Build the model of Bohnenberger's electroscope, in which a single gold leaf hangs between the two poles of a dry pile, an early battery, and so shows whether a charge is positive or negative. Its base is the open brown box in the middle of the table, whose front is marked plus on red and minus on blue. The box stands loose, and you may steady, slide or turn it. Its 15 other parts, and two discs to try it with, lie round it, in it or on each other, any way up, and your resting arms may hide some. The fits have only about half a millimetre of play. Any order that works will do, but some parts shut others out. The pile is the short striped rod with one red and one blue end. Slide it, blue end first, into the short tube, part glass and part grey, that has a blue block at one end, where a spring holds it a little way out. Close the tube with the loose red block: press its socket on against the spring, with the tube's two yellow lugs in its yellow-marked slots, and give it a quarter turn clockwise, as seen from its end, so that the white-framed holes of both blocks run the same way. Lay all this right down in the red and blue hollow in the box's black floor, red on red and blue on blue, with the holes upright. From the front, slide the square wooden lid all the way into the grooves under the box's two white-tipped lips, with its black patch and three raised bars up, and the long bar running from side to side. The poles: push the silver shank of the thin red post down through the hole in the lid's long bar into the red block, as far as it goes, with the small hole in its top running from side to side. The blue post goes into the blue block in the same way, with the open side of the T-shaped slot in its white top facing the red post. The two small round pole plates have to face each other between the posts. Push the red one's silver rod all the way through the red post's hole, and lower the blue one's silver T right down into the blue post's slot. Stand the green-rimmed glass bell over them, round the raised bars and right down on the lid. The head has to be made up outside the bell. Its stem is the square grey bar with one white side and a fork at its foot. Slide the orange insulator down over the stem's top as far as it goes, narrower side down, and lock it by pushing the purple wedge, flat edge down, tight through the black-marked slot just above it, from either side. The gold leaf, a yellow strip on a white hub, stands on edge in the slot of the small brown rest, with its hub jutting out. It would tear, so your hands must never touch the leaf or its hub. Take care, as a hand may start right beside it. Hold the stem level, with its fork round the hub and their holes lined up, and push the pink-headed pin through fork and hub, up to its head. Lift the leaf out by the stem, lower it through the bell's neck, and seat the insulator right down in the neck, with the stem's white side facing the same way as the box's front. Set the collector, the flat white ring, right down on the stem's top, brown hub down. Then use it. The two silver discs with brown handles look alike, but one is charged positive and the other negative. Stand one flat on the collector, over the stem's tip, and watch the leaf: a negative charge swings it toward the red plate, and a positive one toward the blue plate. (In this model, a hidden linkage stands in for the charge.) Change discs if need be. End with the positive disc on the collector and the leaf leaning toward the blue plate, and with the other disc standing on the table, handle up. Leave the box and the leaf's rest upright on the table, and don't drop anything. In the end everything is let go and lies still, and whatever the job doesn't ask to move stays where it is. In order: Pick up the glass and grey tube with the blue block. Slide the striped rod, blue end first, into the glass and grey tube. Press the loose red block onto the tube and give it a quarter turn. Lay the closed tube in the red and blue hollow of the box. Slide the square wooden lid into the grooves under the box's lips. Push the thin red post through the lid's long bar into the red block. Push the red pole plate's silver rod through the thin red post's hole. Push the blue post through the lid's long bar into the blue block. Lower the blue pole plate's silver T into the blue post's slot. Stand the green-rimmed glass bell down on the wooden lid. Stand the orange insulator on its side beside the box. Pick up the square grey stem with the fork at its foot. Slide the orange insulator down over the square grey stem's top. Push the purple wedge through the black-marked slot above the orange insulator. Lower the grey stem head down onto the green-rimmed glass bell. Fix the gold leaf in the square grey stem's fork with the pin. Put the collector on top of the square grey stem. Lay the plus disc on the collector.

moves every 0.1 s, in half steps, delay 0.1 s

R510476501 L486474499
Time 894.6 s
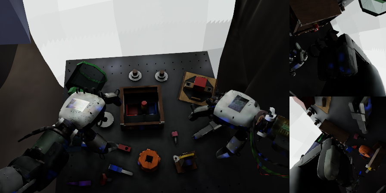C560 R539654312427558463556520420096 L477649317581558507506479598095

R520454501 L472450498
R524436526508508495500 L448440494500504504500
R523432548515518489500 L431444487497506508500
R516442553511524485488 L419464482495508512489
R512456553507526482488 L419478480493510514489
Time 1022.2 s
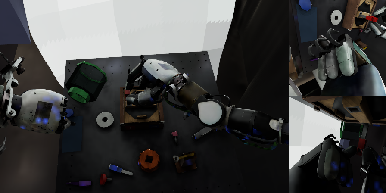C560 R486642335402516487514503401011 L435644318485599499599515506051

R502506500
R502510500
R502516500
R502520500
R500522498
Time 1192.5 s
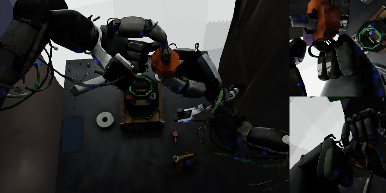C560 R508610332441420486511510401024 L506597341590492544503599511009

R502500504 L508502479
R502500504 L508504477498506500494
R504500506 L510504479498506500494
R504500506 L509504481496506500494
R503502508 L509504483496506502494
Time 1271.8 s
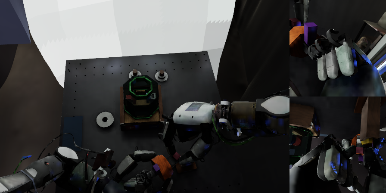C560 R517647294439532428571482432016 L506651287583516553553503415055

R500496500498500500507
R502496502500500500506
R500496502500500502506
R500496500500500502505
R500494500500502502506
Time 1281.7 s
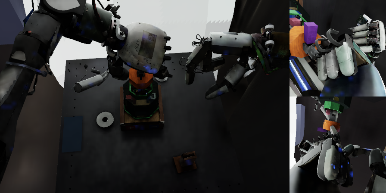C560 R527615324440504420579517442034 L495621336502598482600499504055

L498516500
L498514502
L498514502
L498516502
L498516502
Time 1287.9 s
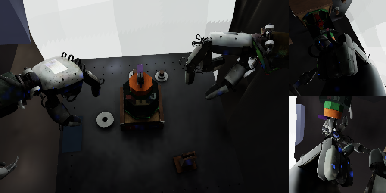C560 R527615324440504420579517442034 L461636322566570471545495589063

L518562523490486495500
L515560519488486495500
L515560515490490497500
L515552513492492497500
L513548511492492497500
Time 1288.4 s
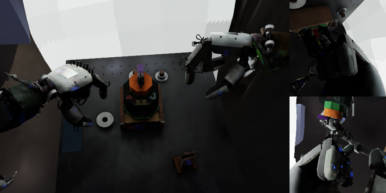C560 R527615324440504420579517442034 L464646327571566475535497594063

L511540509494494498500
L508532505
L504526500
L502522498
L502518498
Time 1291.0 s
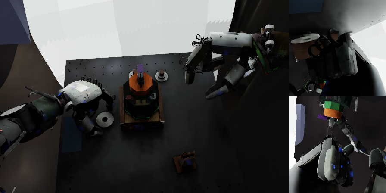C560 R527615324440504420579517442034 L467665328572564473530506595062

L500504500
L500508500
L500510500
L502510500
L502508500
L500510500
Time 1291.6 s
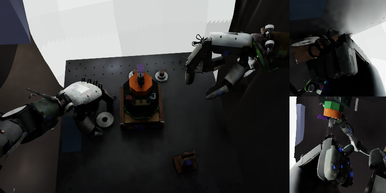C560 R527615324440504420579517442034 L467667328573564474530505595062

L500512500
L502514498
L500500500500500500500
L500500500
hold
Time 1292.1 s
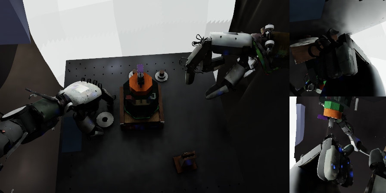C560 R527615324440504420579517442034 L467667329573563474530504595062

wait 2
L502500496
L503500492500500504500
L500500494
L500500496
L500502498500500500494
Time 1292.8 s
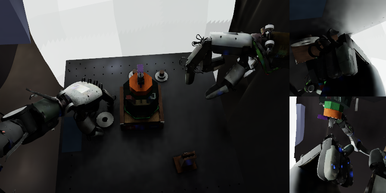C560 R527615324440504420579517442034 L467667328572564474530505595062

L500506498500500500494
L500506498500500500491
L500506496500500500493
L500508498498500502491
L500508498498500502493
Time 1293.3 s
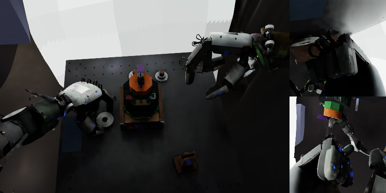C560 R527615324440504420579517442034 L467667328573563475529505596051

L500508498500502502492
L500508498500502502494
L502508496
L502508496
L502508498
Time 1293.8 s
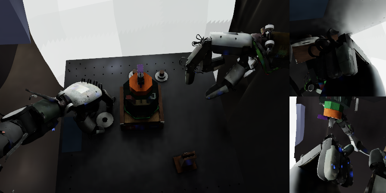C560 R527615324440504420579517442034 L467667328573563474530505595047

L500508498500500502460
L500508498500500502460
L500508496500500502460
L500508496
L500508498
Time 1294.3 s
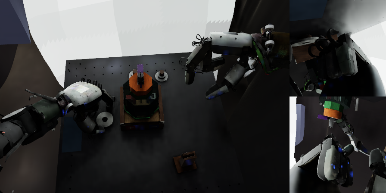C560 R527615324440504420579517442034 L467667328574563475529504596047

L500508498
L500508496
L500508496
L500508498
L500508498
L500508496
L500508496
L500508498
L500508498
L500508496
L500508496
L498508498
L500508498
L500508496
L500508496
L500508496
L500508498
L498508498
L498508498
L500508496
L502508496
L500508496
L500508496
L500508498
L500508498
L500508498
L500508496
L498480496
L496450498498502504490
L482420501500506500490
L467400512504506496490
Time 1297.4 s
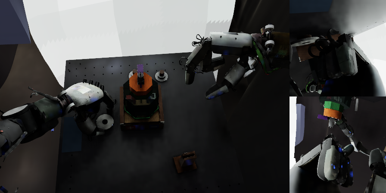C560 R527615324440504420579517442034 L468662326571563469533509594047

L453398517506506498490
L451398516506508500490
L467398518506512498490
L483398519506512496490
L507394521506516496490
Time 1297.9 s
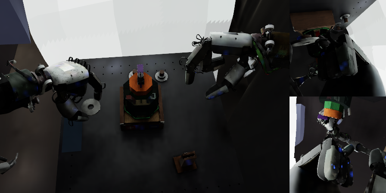C560 R527615324440504420579517442034 L460642328568564464540508591047

L526392522504520494490
L554392526505522492490
L574396526504524494490
L583422522502522494490
L585446518502520494490
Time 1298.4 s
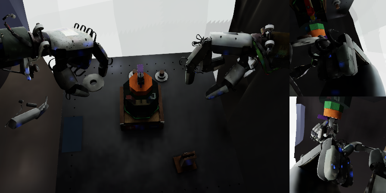C560 R527615324440504420579517442034 L471618333563563455555505583047

L581464514500516496490
L552478506500510498490
L548486506500508498490
L548490506500508498490
L546492507500506498490
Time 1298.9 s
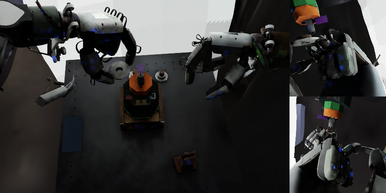C560 R527615324440504420579517442034 L484614336559563450562505578047

L546492503498506498490
L538492503
L522494502
L514500501500502498490
L510506501
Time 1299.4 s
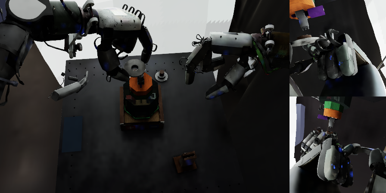C560 R527615324440504420579517442034 L491613336557563447565505576047

L508508501
L508510501498502500490
L510510501
L512508501
L508506499
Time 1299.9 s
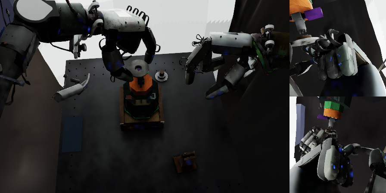C560 R527615324440504420579517442034 L493615337557563447565505576047

L504500498
hold
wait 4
L498502498504502500490
L498504496506500500490
L498506496
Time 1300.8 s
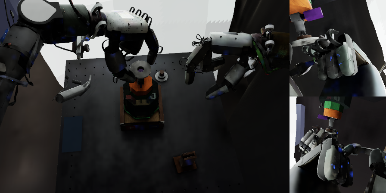C560 R527615324440504420579517442034 L494616337557564448566504575047

L496508496502500500490
L496508500
L498508500
L498504500
hold
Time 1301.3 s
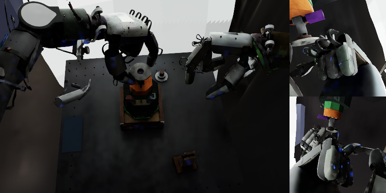C560 R527615324440504420579517442034 L494617337557564448566503575047

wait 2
L500504500
L500508500
L500510500
L500510500
L500510500
L500510500
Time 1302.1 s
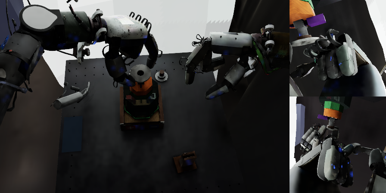C560 R527615324440504420579517442034 L494619337557564449566502575047

L500512500
L500514500
L500514500
L500514500
L500512500
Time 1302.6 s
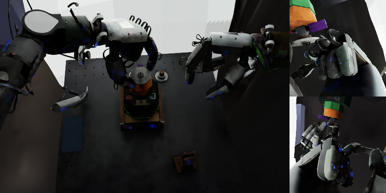C560 R527615324440504420579517442035 L494622337557564449566502575047

L500514500
L500510500
L500506500
L500506498
L500506498
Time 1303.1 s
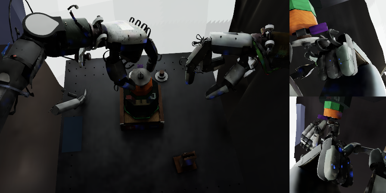C560 R527615324440504420579517442035 L494623337558564449565502576047

L498506500
L498504502
L498504500
L500506498
L500506500
L498504500
L498504500
L500506500
L498506500
L498504500
L500504500
L498506500
L500506500
L500504500
L500504498
L500506498
L498504500
L498504502
L498506502
L498506500
L500504498
R497480508504502496500 L500504500502502504519
R495458516507504492500 L498504500502500504519
R487480535517506485500 L498504500502500502516
R482518551524508478500 L500502498500500500510
R480546557526510470500 L498474500500500500507
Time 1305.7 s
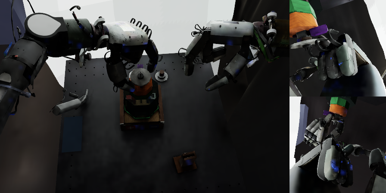C560 R526613329439518423579514440035 L494624337556565449566503575055

R474546556524508472500 L496446502500500500505
R480524533515504485500 L500450504
R480524531513504485500 L473466508504492500500
R481532537518506479500 L443482514502482506500
R483530537517506483500 L437486515502482506500
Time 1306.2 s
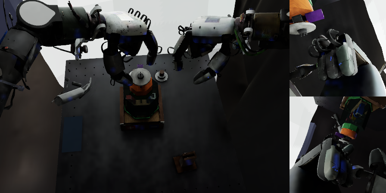C560 R523622340440542432578508437035 L490617337556566451562505578057

R480526531515504485500 L433490517504480506500
R482530531513506483500 L429500517504478506500
R483532537515506481500 L425504516504478506500
R486518523511504489500 L447502510502486504500
R484520523511504489496 L447502512502484504500
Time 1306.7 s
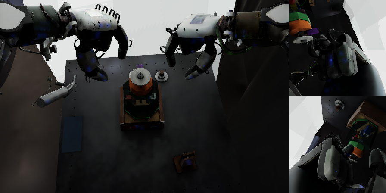C560 R519629347444556439576506435035 L476617341559570461549506587057

R486528531515504483500 L439504516502480506500
R485532535518506479500 L431504517504480506500
R475538540520506477500 L451502508504488504500
R474546548522506474500 L478498504502494500500
R478532528513504483500 L496498500
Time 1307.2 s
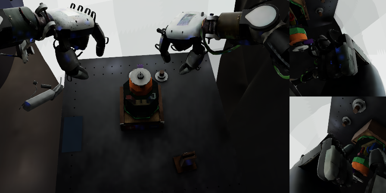C560 R517637357453575453573503431035 L463618344560574470538507592057

R476532530515504483500 L502496500
R479540541520506477500
R486534533515506483500
R478532522511504487500
R482532525511504485500
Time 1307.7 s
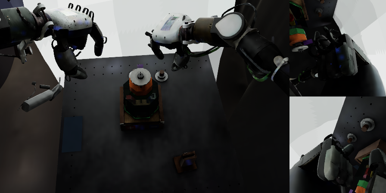C560 R513644364462586465570502429035 L463618344560574470538507592057

R486532527511504485500
R487524517509502491500
R489522507504500496500
R496522504
R500522502
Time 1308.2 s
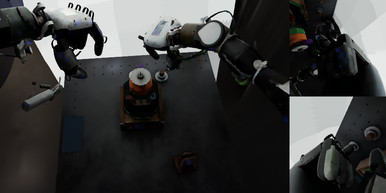C560 R510649368469591471569501428035 L463618344561574470538506592057

R502520502500502498500
R500518502
R498518500
R498518500
R500514500
